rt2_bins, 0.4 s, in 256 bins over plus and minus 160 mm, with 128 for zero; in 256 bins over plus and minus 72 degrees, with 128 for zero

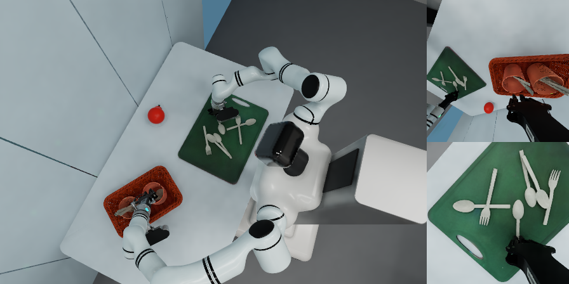R 334 -256 16, 4 -4 -100, 76 65 0, 8. L 430 233 174, 30 -46 -84, 63 75 -19, 16. Camera 138 242 1312, 11 -26 -96, -92 -39 0

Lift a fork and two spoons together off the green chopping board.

0 124 134 149 129 128 125 255 128 128 128 128 128 128 187
